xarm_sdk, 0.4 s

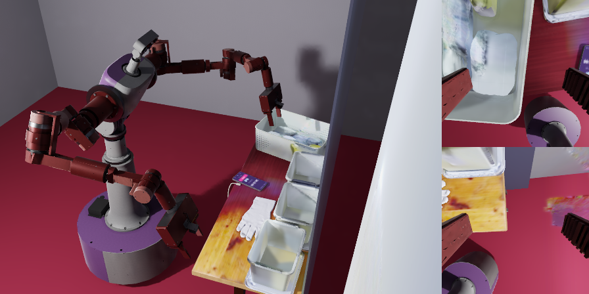R 663 -631 216, 38 6 -92, -7 -99 -9, 92. L 757 267 216, 25 -5 -97, -18 -98 1, 92. Base. Head 0 36. Camera 1063 -1576 1311, -25 79 -56, 95 30 0
right.set_servo_cartesian([662.6, -630.7, 216.0, -174.3, -22.1, -6.4])
right.set_gripper_position(850)
left.set_servo_cartesian([757.4, 266.6, 216.1, 179.5, -15.0, -10.0])
left.set_gripper_position(850)
base.move(0.0, 0.0, 0.0)
head.move(0.0, 36.5)

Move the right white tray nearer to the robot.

right.set_servo_cartesian([662.6, -630.7, 215.9, -174.4, -22.2, -6.4])
left.set_servo_cartesian([757.4, 266.7, 216.2, 179.5, -15.0, -9.9])
base.move(19.1, 3.9, 0.2)
